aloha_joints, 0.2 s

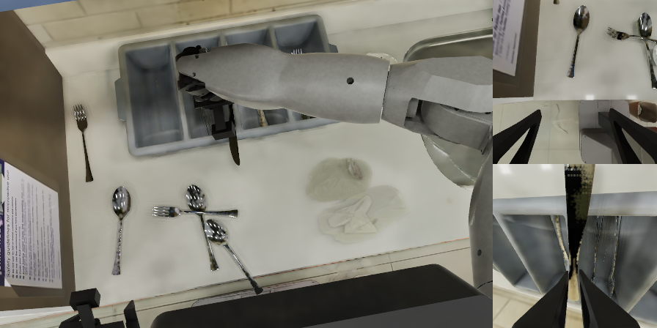R joints -72 -21 95 85 34 20 88, 593 6 132, 18 -27 -94, 5 96 -27, 15. L joints -59 -8 20 -145 -10 48 28, 186 303 110, 57 -1 -82, 1 -100 1, 89. Camera 177 33 991, 29 -5 -96, -16 -99 0
[-1.030, -0.145, 0.341, -2.533, -0.178, 0.843, 0.493, 0.99, -1.250, -0.373, 1.657, 1.485, 0.588, 0.343, 1.530, 0.16]

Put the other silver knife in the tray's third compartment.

[-1.030, -0.145, 0.341, -2.533, -0.178, 0.843, 0.493, 0.99, -1.281, -0.375, 1.667, 1.326, 0.578, 0.529, 1.492, 0.00]
